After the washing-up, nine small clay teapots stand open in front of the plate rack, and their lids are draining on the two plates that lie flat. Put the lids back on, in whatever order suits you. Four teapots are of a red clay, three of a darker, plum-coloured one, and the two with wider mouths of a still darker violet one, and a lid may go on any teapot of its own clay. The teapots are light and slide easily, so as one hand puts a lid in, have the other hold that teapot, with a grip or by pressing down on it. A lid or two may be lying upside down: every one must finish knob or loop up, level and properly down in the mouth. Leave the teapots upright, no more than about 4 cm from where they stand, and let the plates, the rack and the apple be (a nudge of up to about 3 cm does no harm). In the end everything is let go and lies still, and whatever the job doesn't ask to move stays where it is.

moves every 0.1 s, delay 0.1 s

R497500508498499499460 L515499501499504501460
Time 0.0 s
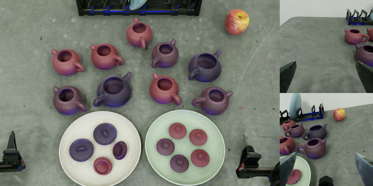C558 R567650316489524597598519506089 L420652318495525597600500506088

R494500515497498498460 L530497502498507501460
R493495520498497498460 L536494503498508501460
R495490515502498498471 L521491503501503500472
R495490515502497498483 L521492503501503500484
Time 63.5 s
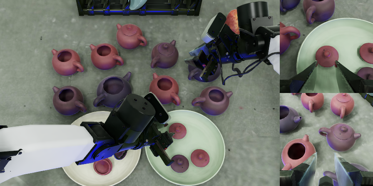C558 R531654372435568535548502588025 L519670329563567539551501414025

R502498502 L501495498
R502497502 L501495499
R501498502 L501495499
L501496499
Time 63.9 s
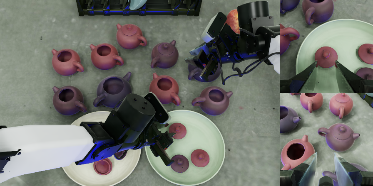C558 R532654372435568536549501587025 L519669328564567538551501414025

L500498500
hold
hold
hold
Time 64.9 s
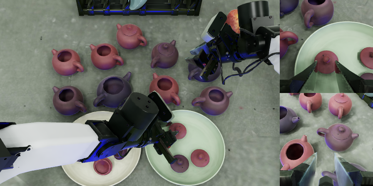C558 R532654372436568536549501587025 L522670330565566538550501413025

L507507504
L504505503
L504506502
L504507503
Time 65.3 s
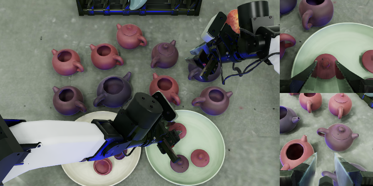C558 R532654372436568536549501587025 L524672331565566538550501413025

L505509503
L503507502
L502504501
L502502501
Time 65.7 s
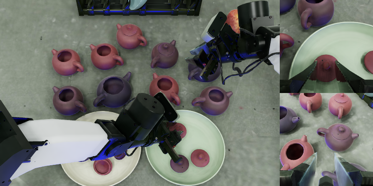C558 R532654372436568536549501587025 L525674332565566538550501413025

L501503501
L501503500
L500502500
hold
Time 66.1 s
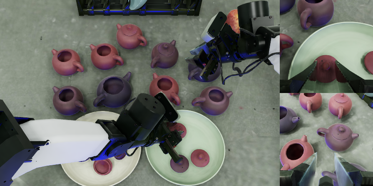C558 R532654372436568536549501587025 L525674332565566538550501413025

hold
hold
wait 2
L500501500500500499475
L500501500500500499475
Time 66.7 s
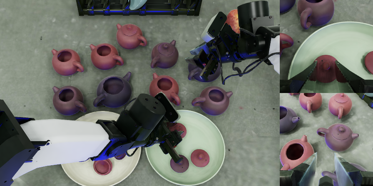C558 R532654372436568536549501587025 L525674332565566538550501413019

L500500500500500500488
L499501500499500500489
L499501500499500500489
L500501500499500500489
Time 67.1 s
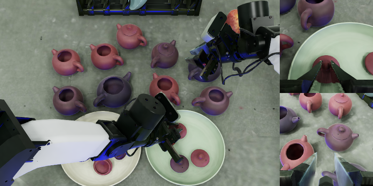C558 R532654372436568536549501587026 L525674332565565538550501414012

R490498502499500499500 L500492500501500499490
R480496504498500497500 L500484500502500498490
R473497505498499497500 L498472501504500495490
R475502504497500496500 L497463504506500493490
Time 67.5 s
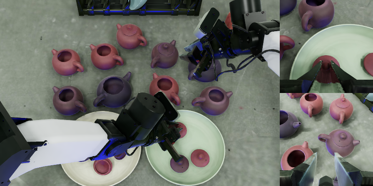C558 R527652373437569536549499587026 L525672332566564539550501414012

R479504504496501497500 L490464511503500496490
R482503504497501497500 L483467517501500499490
R485504503497501497500 L480472518499501502490
R485504503497500497500 L477480520499501503490
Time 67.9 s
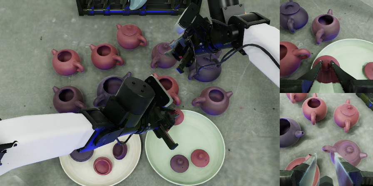C558 R518652375439572534548499587026 L521660337568561541552501414012

R484505503497500497500 L475486520498502503490
R484505503497500497500 L473489522498502503490
R490505501 L483491514
R491506501 L484492514500503501490
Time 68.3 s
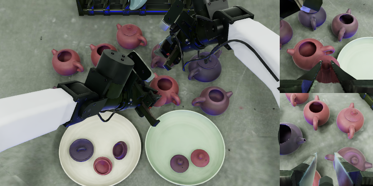C558 R512652377441574532548500588026 L511656346565565540553500415012

R489506503498501498500 L480492518499503501490
R484506504498500497500 L474491524499502502490
R489505502 L483497515
R491507501 L485499512499503502490
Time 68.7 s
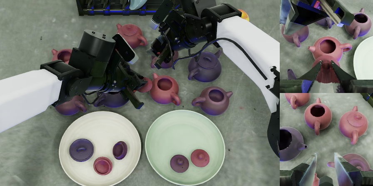C558 R507653378443576531548500588026 L502653354563567539553500415012

R489508503498500498500 L481499517498503502490
R484508504498500497500 L473497524499502502490
R489507501498500498500 L482498515
R491509501497500498500 L484500513499503502490
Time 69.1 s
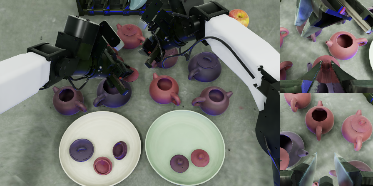C558 R502654379444577530547499588026 L493653362561569538553499415012

R490510503498501498500 L482499518498503502490
R486512502497500497500 L473500524498502502490
R490509501498500498500 L481501515
R492510501498500498500 L483502513498502502490
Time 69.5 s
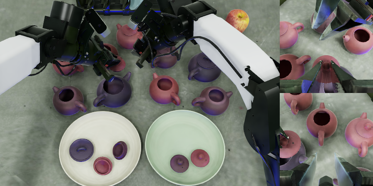C558 R497657380446579529547500588026 L485653370559572536553499415012

R491511503498500497500 L483501517498503502490
R487514502498500497500 L476503521498502502490
R491512500497500497500 L481503514
R495511501498500498500 L486503510
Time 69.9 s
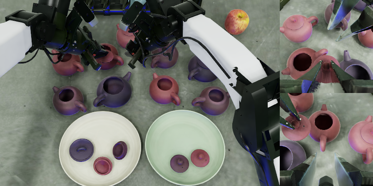C558 R493659381447580528547500588026 L477655377557575534553499415012

R497510501 L492502509499503500490
R496511501498501498500 L490503510
R495509501 L491504508499502501490
R497508500 L494502506
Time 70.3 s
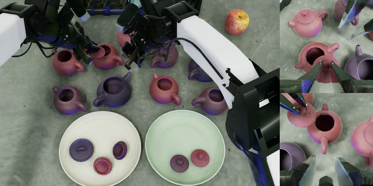C558 R491662381449581527547500588026 L472656382556576533552498415012

R498508500 L496501504
R498508501 L496501503
R498507501 L496501504499502500490
R498507501499500499500 L497501504
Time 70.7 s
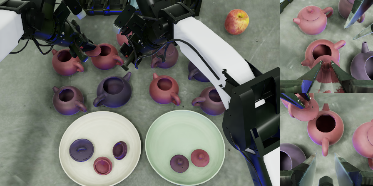C558 R490663381449582527547500588026 L469657384556577532552499415012

R498507501 L497501503
R499507499
R500506499
R501505500 L503499499
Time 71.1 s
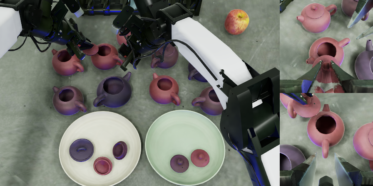C558 R489664382449582527547500588026 L468658385555577532552498414012

R501505500 L503499499
R501505500
R501505500
R501504500
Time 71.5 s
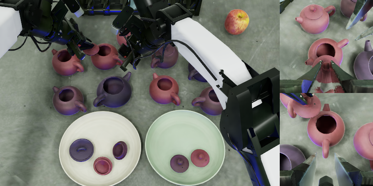C558 R489664382449582527547500588026 L468657385556577531551498414012

hold
hold
hold
R497506502
R495510503
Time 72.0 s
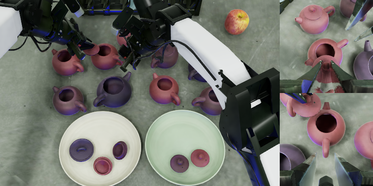C558 R489665382450582526547501588026 L468657385556577531550498414012

R494512503
R494507502
R495504502
R496504502
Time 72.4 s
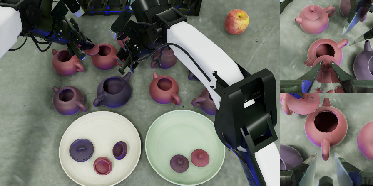C558 R488669382450583526547501588026 L468657385556577531550498414012

R497506501
R497508500
R497509500
R497506501
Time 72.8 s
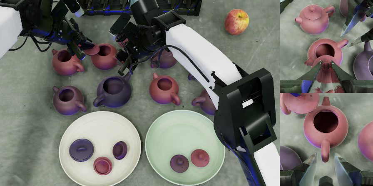C558 R487671383450583526547501588026 L468657385556577531550498414012

R498504501
R498501500
hold
hold
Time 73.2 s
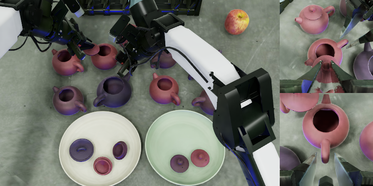C558 R487673383450583526547501588026 L468657385556577531550498414012

hold
hold
hold
hold
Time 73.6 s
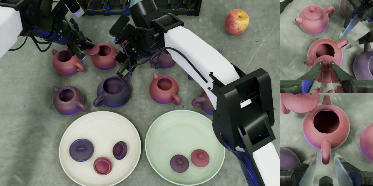C558 R487673383450582526547501588026 L468657385556577531550498414012

hold
R500500500500500499475
R500500500500500499475
R500500500500500500489
R500500500500500500489
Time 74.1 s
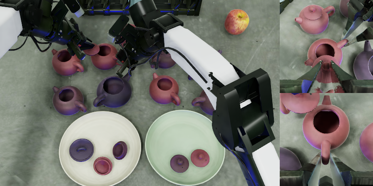C558 R487672383450583527547500588013 L468657385556577531550498414012

R500500500500500500489
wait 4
L507504505
L513508509500500501490
L515510509
L511508508
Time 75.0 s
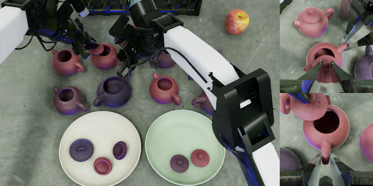C558 R486672383450583527547500588013 L472659387557577530549498413012

L506505508
L502506506
L500507504
L500508503
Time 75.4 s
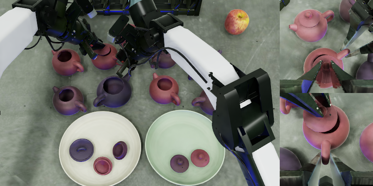C558 R486672383450583527547500588013 L475661389557577530549498413012

L499508502
L499508501503499496490
L498508501506499491490
L497509500506498491490
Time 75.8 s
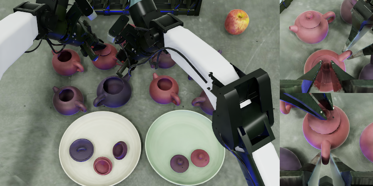C558 R486672383450583527547500588013 L475663389560573533549499413012

L498508499502498495490
L498508499
L498504499
L498503499
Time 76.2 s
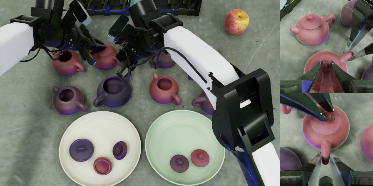C558 R486672383450583526547500588013 L475664389565567536549499413012

L498504499
L498504499
L498503500
L498503499
L498503499
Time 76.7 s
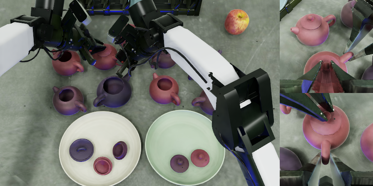C558 R486672383450583526547500588013 L475664389565567536550499413012

L498503500
L498503499
L498503499
L499502499
L499502499
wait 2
R500500500500500500514 L499501500500500501515
R500500500500500500514 L499501500500500501515
R500500500500500500511 L499501500500500501512
L503496502
L503496502
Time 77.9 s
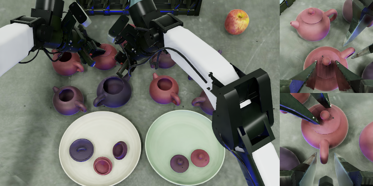C558 R487673383451583527548500588025 L474666389562569536551498414026

L503496502
L503496501
R501490498501499501500 L497485498504501498500
R503480498502499502500 L492475495505501498500
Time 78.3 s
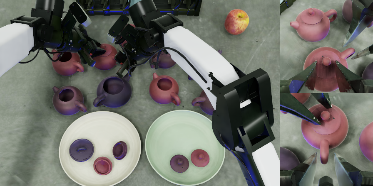C558 R487673383451583527548500588026 L474666389563569536551498414026

R511472498502500503500 L494471494505500499500
R518471498502501503500 L500472496505500499500
R521479498502502503500 L512480485
R519485498502501502500 L520483476
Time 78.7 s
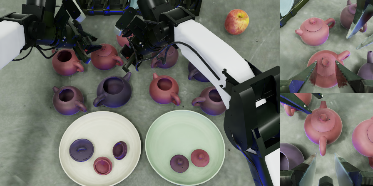C558 R492664382449581529549500587026 L473658386564566538551501414026

R516487497502500502500 L524481473501499500500
R509491498 L514485485
R510491499502500502500 L512488485501497500500
R514491497 L515490478501497501500
